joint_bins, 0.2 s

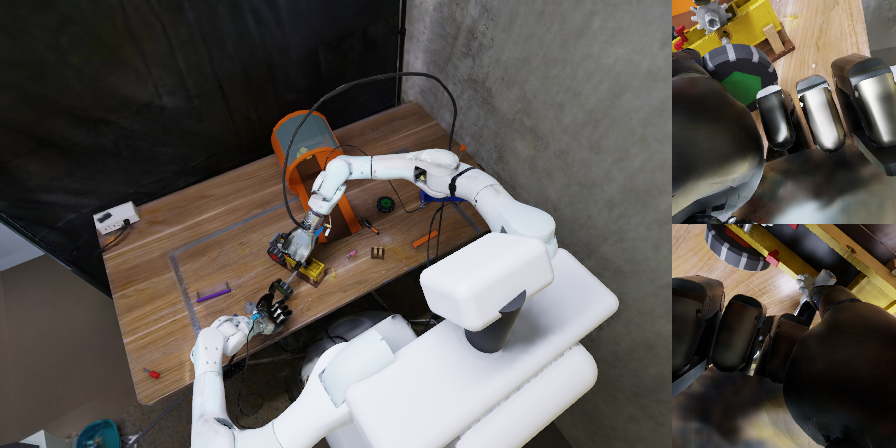R joints 21 -15 -91 -68 -64 58 -8, 458 117 102, -3 -6 -100, 25 -97 5, 0, tips 40 -153 235, 40 -158 235, 32 -137 143, 51 -142 133, 63 -143 118. L joints 69 67 10 -101 -122 52 16, 411 209 71, 44 -90 1, -30 -16 -94, 70, tips -50 128 237, -52 210 237, -17 148 143, 1 156 132, 19 160 122. Camera -127 333 1249, 48 -28 -83, -50 -86 0

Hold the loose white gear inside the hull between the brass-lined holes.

128 125 128 126 128 128 127 0 128 128 128 128 128 128 128 128 128 128 128 128 128 128 128 128 128 128 128 128 128 128 74 128 128 128 128 128 128 128 128 128 128 128 128 128 128 128
